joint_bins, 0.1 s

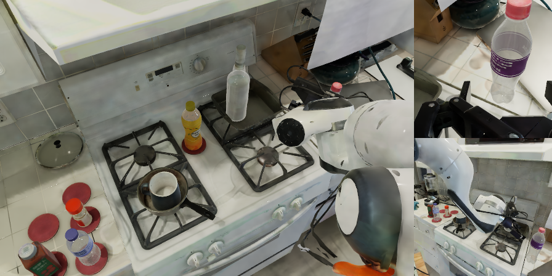R joints -26 5 10 -129 -108 155 -52, 615 -216 201, 59 -59 -54, -72 -70 -2, 86. Camera -4 260 959, 60 -11 -79, -18 -98 0

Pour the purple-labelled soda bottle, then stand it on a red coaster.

128 129 128 129 129 128 128 254
